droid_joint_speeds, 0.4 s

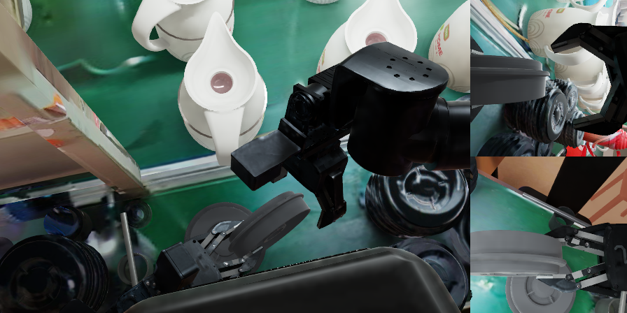R joints -48 -47 79 -126 0 50 84, 237 -109 211, -48 16 -86, 82 45 -37, 96. L joints 27 37 -35 -120 7 8 -21, 202 -19 156, 34 -87 -36, -91 -40 11, 42. Camera 149 9 938, 24 -5 -97, -20 -98 0

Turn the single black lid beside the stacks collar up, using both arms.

[-0.03, 0.00, 0.02, 0.00, -0.02, 0.00, -0.01, 0.10, 0.17, 0.01, 0.19, -0.20, 0.33, 0.29, 0.11, 1.00]
